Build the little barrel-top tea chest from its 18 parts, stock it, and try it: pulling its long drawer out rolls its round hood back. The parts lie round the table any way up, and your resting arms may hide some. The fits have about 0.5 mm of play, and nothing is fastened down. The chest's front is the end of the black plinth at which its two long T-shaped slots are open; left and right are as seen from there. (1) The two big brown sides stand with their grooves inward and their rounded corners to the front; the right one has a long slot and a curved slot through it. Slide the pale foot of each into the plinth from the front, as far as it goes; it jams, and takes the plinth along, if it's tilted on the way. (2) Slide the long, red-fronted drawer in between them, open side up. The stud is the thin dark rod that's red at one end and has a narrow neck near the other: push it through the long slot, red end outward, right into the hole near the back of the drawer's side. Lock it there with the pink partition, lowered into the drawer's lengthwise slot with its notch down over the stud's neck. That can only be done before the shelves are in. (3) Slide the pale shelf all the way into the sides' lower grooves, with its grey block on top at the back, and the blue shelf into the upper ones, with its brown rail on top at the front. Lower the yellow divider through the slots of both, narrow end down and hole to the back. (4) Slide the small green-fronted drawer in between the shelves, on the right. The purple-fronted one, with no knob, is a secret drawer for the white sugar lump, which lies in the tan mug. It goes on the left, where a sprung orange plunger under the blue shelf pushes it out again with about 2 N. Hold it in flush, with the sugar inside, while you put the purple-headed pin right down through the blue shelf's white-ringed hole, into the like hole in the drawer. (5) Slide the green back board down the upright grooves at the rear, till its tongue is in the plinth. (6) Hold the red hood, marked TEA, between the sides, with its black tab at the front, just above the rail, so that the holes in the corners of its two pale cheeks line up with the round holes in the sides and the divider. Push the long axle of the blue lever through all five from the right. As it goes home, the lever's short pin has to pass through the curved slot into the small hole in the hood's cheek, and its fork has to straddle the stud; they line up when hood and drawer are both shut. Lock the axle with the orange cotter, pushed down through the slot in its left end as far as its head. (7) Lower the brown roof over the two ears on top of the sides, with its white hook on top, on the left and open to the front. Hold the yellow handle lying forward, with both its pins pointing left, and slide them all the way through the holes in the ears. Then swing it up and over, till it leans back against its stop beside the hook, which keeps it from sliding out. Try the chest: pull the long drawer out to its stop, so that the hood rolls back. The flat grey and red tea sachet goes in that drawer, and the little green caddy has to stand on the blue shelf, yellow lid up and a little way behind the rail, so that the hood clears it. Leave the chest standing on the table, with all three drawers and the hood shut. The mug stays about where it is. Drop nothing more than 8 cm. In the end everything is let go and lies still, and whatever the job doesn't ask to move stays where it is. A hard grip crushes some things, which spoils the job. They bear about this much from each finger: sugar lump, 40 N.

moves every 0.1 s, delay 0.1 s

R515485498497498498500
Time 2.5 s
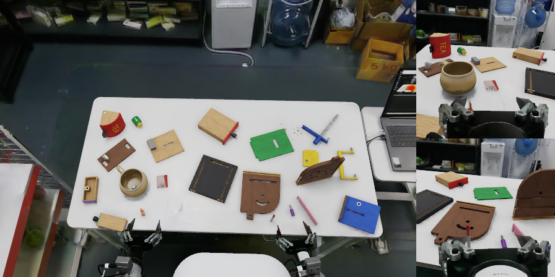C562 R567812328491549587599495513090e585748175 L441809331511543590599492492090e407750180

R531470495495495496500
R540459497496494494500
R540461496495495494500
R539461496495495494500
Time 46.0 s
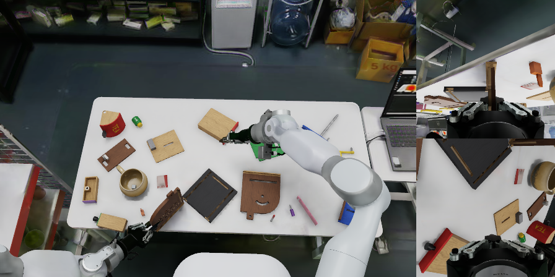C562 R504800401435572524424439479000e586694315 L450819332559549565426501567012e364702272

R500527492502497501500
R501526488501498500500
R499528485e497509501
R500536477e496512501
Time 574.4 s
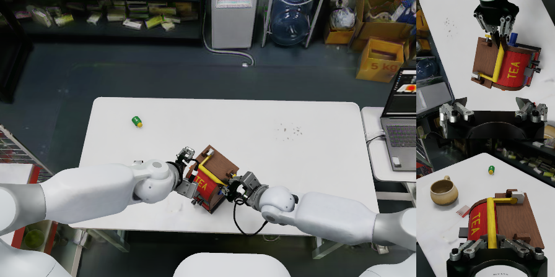C562 R503789357447570548568500574015e619699288 L480759360520585549460553425088e396645289

R504500496
R503500497
hold
hold
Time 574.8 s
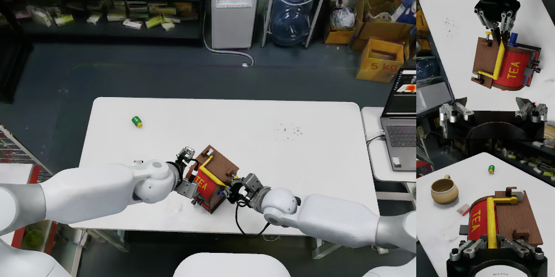C562 R504789356447570548568500574015e620699286 L480759360520585549460553425088e396645289

hold
R499500501
R498500502
R497499503
R497499503
R497498504
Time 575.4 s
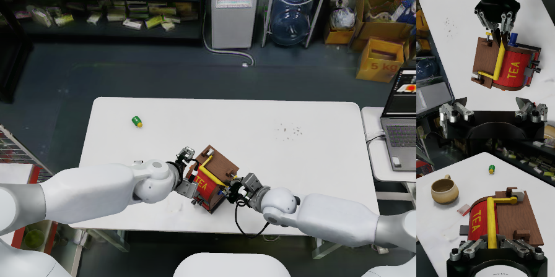C562 R503789356447570548567500574015e620699287 L480759360520585549460553425088e396645289

R497498505
R497498505
R496498504
R496498504
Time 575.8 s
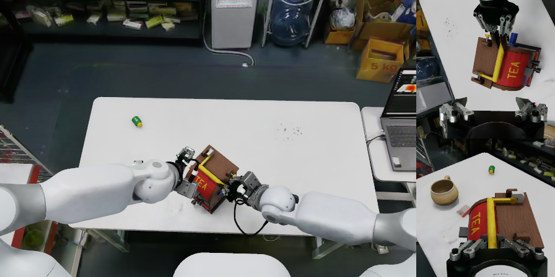C562 R502789357447570548567500574015e619699288 L480759360520585549460553425088e396645289

R496498504
R496498504
R496498504
R496499504
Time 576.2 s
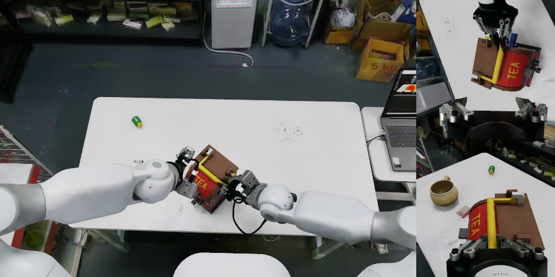C562 R501789358448571548567500574015e618699289 L480759360520585549460553425088e396645289

R496500504
R496500504
R496500504
R498500503
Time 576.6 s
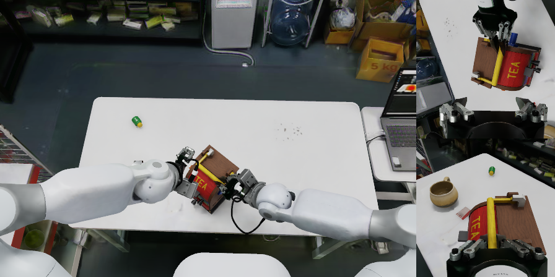C562 R500789359447570548567500574015e617699290 L480759360520585549460553425088e396645289

hold
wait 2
R499496501495499505490
R499493501490499509490
R501492501488500510490
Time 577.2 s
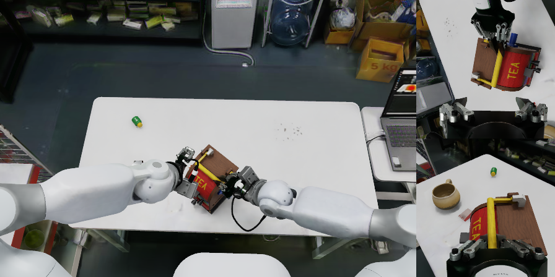C562 R500788360442570542566510574015e618699289 L480759360520585549460553425088e396645289

R501492502488500510490
R502492502488500510490
R502492502488500510490
R502492503488500511490
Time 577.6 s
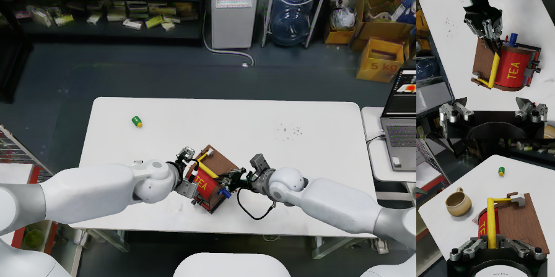C562 R500785360433567531564530571015e619699287 L480759360520585549460553425088e396645289

R502492504488501511490
R503493504488501510490
R503493505488500510490
R503493506488500510490
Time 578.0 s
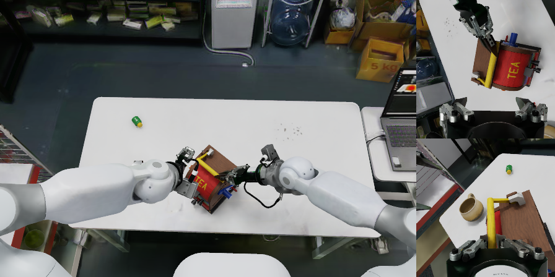C562 R501781360421559519556555562015e619701287 L480759360520585549460553425088e396645289

R503494506488501510490
R503494506488501511490
R503494506488500511490e492499510
R504495507488500510490e490498512
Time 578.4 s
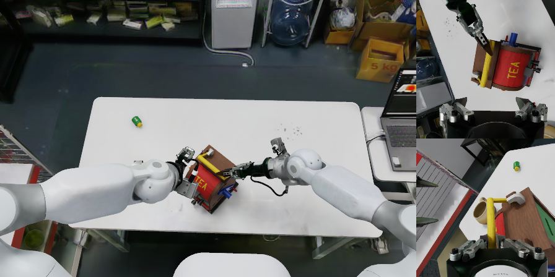C562 R502779362412547509545574550015e617703290 L480759360520585549460553425088e396645289

R505496506488500509490
R503498505493501506490
R501500503
hold
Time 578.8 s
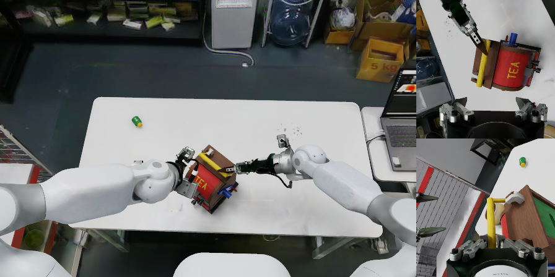C562 R503777363409540505538582542015e615703292 L480759360520585549460553425088e396645290

hold
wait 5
L509508507501506498460
L516515513501511497460
L511520514500510498460
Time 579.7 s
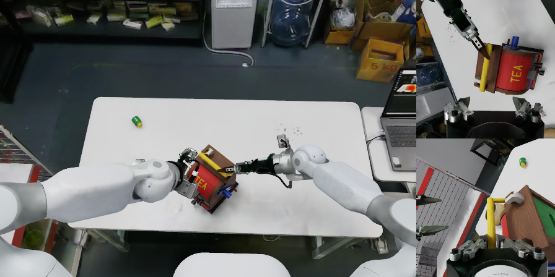C562 R503777363408540505538582542015e615703292 L483760361525584549456555429068e397646291

L505512509500505499476e509500508
L504509507500503499488e508499507
L506508508500505499500
L505509509500505499500
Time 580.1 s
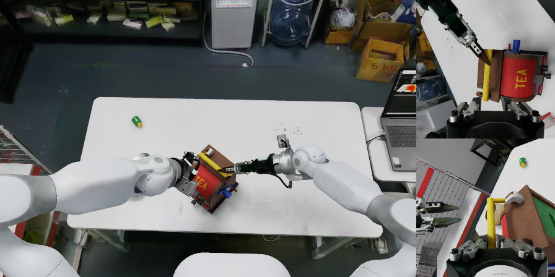C562 R503777363408540505538582542015e615703292 L487765365533583546450556434036e400648295

L503508507500504499500
L503507505500503499500
L503506505500503499500
L503506505500503499500
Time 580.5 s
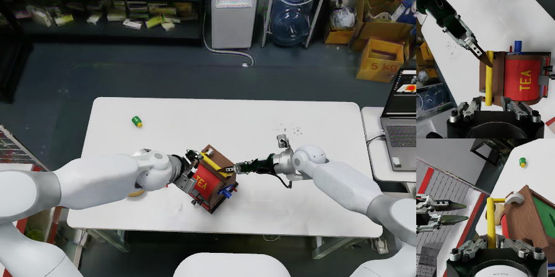C562 R503777363408540505538582542015e615703292 L489768367537582544447557437036e401649297

L502506505501502500500
L502506504500502500500
L502504502
L499502503
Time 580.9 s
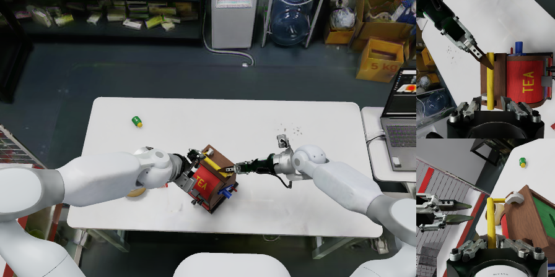C562 R503777363408540505538582542015e615703292 L491769368538582543446558439036e401651299

hold
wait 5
L503507503
L507513507
L505510505
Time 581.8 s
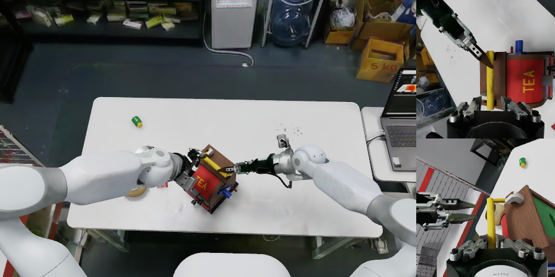C562 R503777363408540505538582542015e615703292 L492772370538582542445557438036e403652301

L505508505
L506508506
L506509506
L505505504
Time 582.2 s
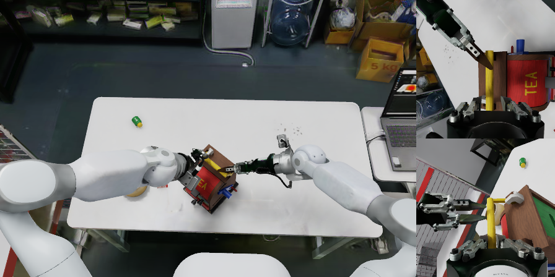C562 R503777363408540505538582542015e615703292 L493776371538582542445557438036e405654304

L504503504
L504503504
L504503504
L504504503
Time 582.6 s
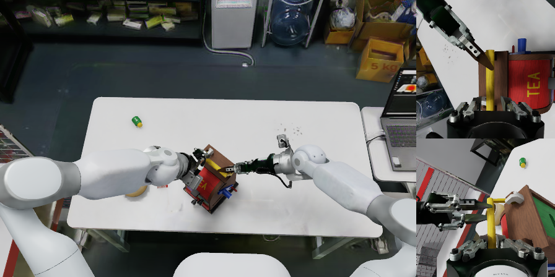C562 R503777363408540505538582542015e615703292 L494778372538582542445557438036e407656306

L504504504
L504504503
L503501502500500499487
L502499501500500499487
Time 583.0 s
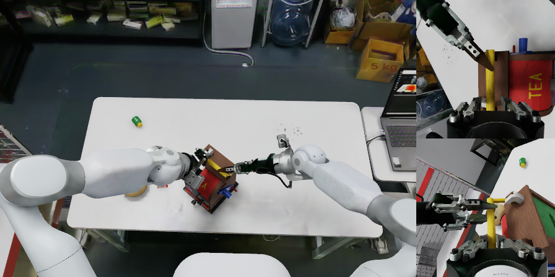C562 R503777363408540505538582542015e615703292 L495780373538582542445557438032e408657307

L501498501501500500491
L501498501
L502498500
L501499500
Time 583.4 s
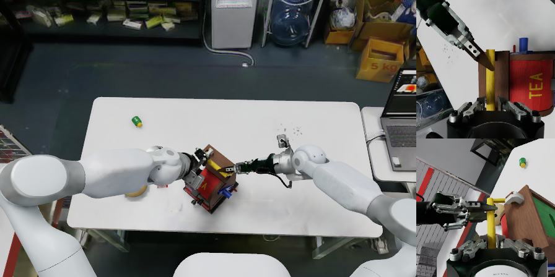C562 R503777363408540505538582542015e615703292 L495780373538582543446557439023e408657307

hold
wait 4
R500500500500500500514
R500500500500500500511
R500500500500500500508
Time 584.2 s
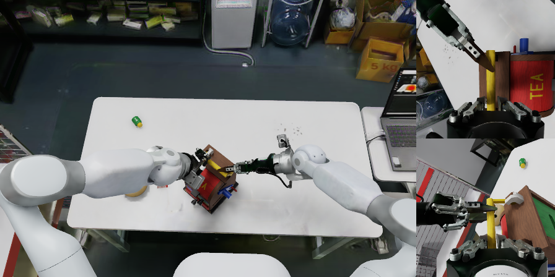C562 R503778364409540506539582542024e615703292 L496780373538582543445557439023e408657307

R498499496
R497499496
R497499496
R498499497
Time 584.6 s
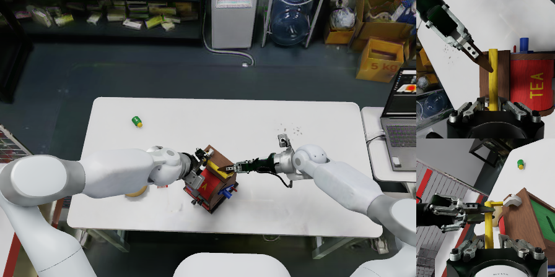C562 R503778364409540506539582542024e615703292 L496780373538582543445557439023e408657307

R499499498
hold
R502499499
R505497499
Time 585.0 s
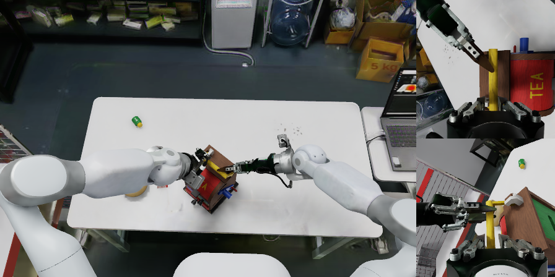C562 R503777363408540505538582542024e615703292 L496780373538582543445557439023e408657307

R511496500
R514494501e502485499
R520492501e504482497
R525491500
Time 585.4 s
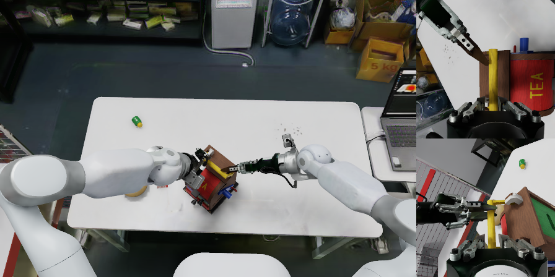C562 R508775363408539505538582542024e617700290 L496780373538582543445557439023e408657307

R527490501
R527490501
R526489502
R527490502e505484493
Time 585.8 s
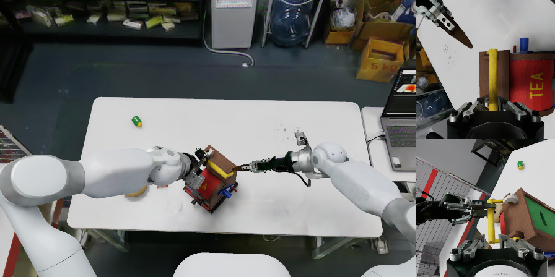C562 R518770362408540505538582542024e620696287 L496780373538582543445557439023e408657307

R516494502e500483499
R515495502
R516494499
R518494501
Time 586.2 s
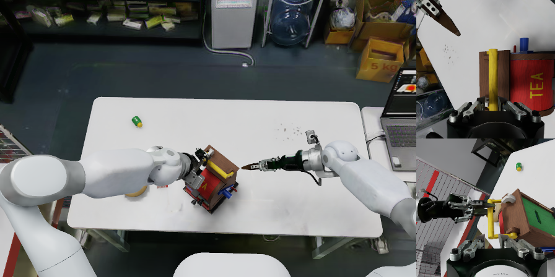C562 R525768361408540505538582542024e621691285 L496780373538582543445557439023e408657307

R511497502e498487501
R508497502e496485504
R509497500
R510497501
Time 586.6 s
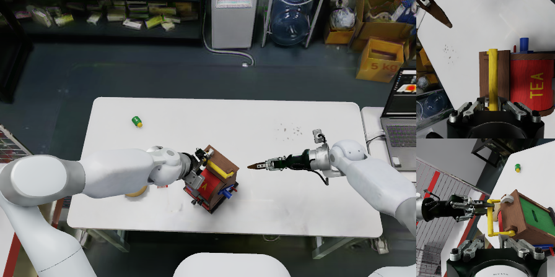C562 R528766361408540505538582542024e621688285 L496780373538582543445557439023e408657307

R509497501
R509497501e496488503
R508497501e495485504
R508499501
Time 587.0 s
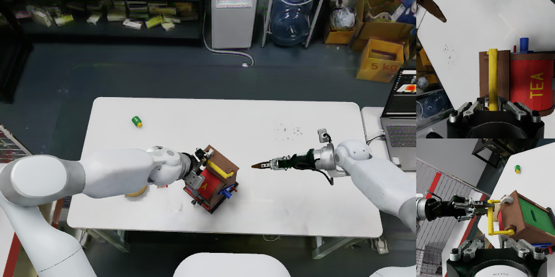C562 R531765361408539505538582542024e621685284 L496780373538582543445557439023e408657307

R505499502
R502499502
hold
hold
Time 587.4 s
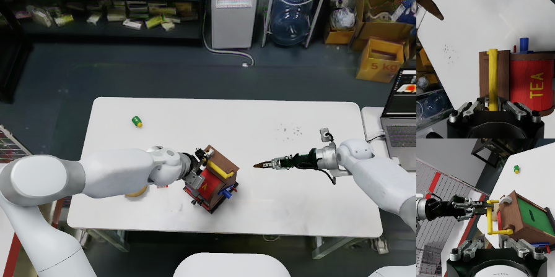C562 R532764361408540505538582542024e620684285 L496780373538582543445557439023e409657308

L503498503496500502500
L506496506493500505500
L509491513494500506500
L510492513494500506500
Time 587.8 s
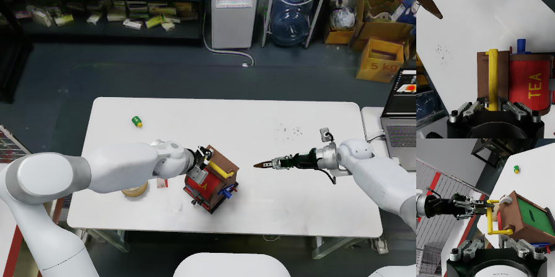C562 R532764361408540505538582542024e620684285 L497779374532588536442548434023e414655309

L509494513494500506500
L510495513494500506500
L510498512493500506500
L510501511493500505500e519512513
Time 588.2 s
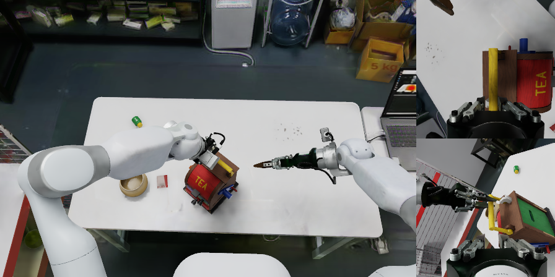C562 R533764362408540505538582542024e620684285 L500778378523594526438535430023e424655312

L509502511494500505500e514516513
L508503508495500504500
L509502506495500503500
L506503506495499503500
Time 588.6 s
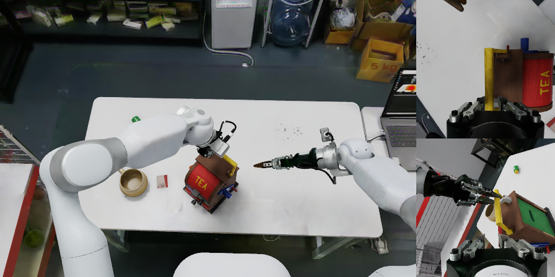C562 R533764362408540505538582542024e620684285 L502778381516597518436525428023e430659316

L506503507496500503500e509517510
L506504505496500503500e507520510
L507504503496499501500
L505502501
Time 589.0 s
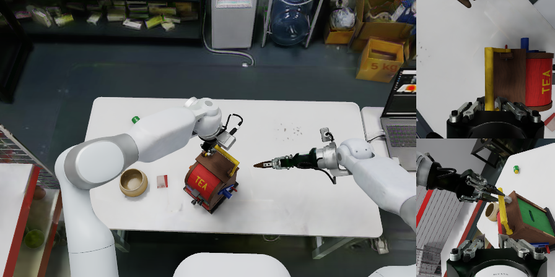C562 R533764362408540505538582542024e620684285 L503779383512598514435518426023e434663319

L502501500
hold
hold
L501501499
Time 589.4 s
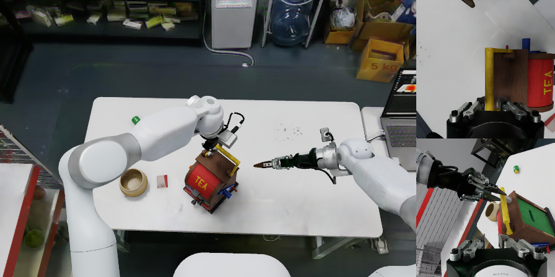C562 R533764362408540505538582542024e620684285 L504780383512598513435518426023e435664319

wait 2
L501500499500500500520
L501500499500500500520
L500500500500500500514
hold
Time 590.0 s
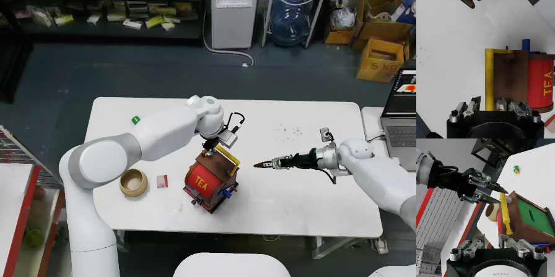C562 R533764362408540505538582542024e620684285 L504780383512598513435518426041e435665319

hold
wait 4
L499492499
L498484498
L498477499
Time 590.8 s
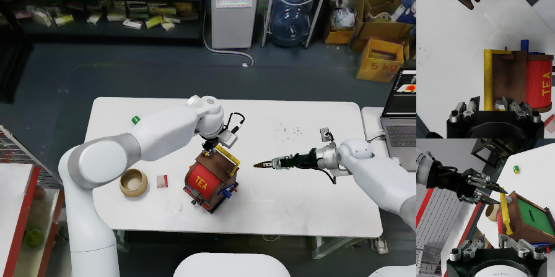C562 R533764362408540505538582542024e620684285 L504778383512599512435517426042e435664319

L498477499e487497496
L498477498e485499497
L500478497
L500487499
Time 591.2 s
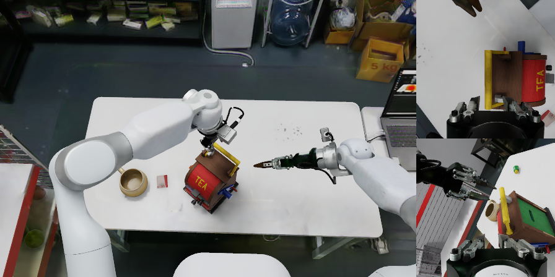C562 R533764362408540505538582542024e620684285 L503769381512599512435517426042e431662317

L500494501
hold
hold
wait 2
L489505493505505498487
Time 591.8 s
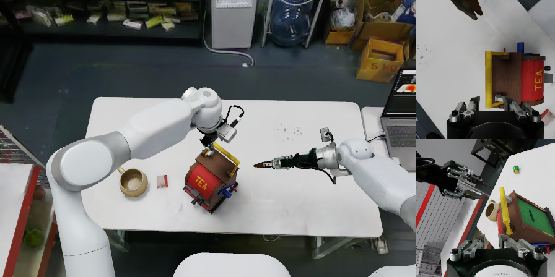C562 R533764362408540505538582542024e620684285 L503768381512598513435517426042e428661316

L479512485509510495487
L479512482505507497491
L480514480505508497500
L480514482509511495500
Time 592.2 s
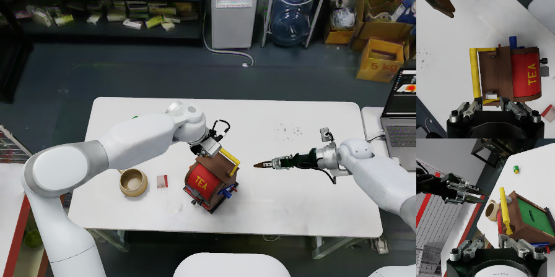C562 R533764362408540505538582542024e620684285 L497771378519596521429528436030e417660313

L480514483505506497500
L482514481505507497500
L480515482509511495500
L481515483504507497500
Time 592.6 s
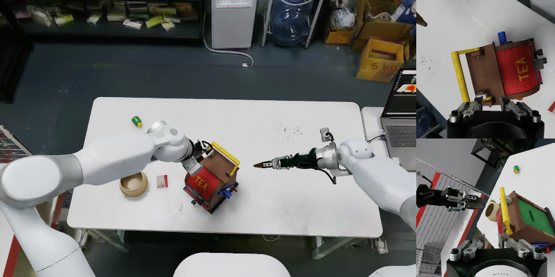C562 R533764362408540505538582542024e620684285 L488776372531590531423542452030e402661306

L484516482505507497500
L484516484510511494500e465516480
L477526475508511494500e461522476
L479527475508511494500
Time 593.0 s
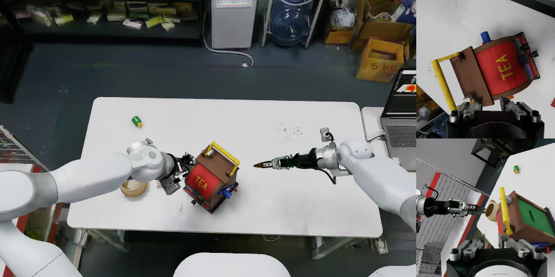C562 R533764362408540505538582542024e620684285 L481782367542583537421553470030e389667299

L483528477509512494500
L483530478509511494500
L485531479508511494500
L486532480508511494500
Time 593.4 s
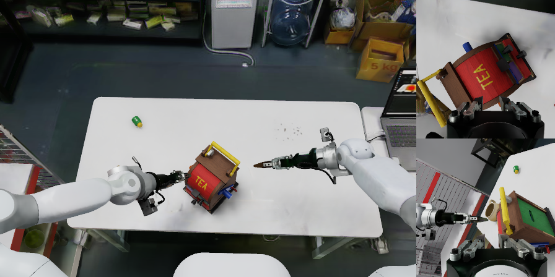C562 R533764362408540505538582542024e620684285 L476792359557572540423564494030e379676292

L487533483509511494500
L488535484509511494500
L490536485509511495500
L490537486509511495500
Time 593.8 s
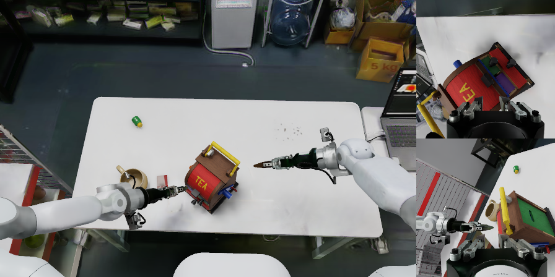C562 R533764362408540505538582542024e620684285 L473802354571559539431570518030e376686292

L493535487508510495500
L494532490507508497500
L497526492506507498500
L498515496503504499500
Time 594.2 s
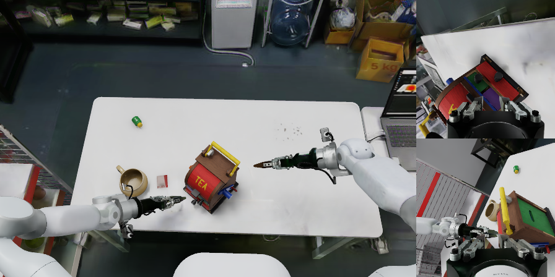C562 R533764362408540505538582542024e620684285 L472813350579550535440572535030e378696295

L498512497502503499500
L500510497503504498500
L499512496503504498500
L499510497503503499500
